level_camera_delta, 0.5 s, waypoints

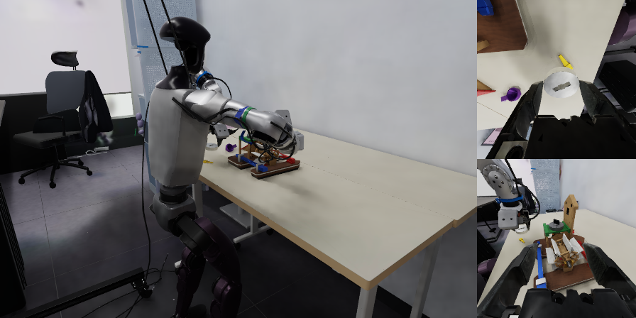R 112 272 1016, -30 14 94, 95 1 30, 67. L -108 351 1161, -17 97 17, -87 -7 -48, 54. Camera 424, 0 33 94, 100 0 0

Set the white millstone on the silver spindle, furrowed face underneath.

R500500500500500500501 L546422531495570499488
